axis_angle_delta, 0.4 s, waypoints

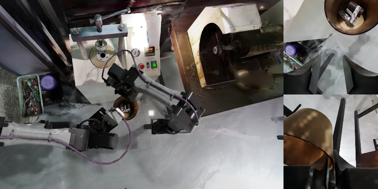R 137 -97 65, -15 8 -99, 85 -50 -17, 7. L 46 34 120, 56 -38 -73, -70 -69 -19, 44. Camera 1 -7 1027, 16 -14 -98, -4 -99 14

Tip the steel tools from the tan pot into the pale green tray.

right position: -1.0 6.2 -0.6; rotation: -0.10 -0.07 0.99 10.0; gripper: 0.0
left position: -2.6 -6.9 -0.4; rotation: -0.62 -0.46 -0.63 8.6; gripper: 4.3
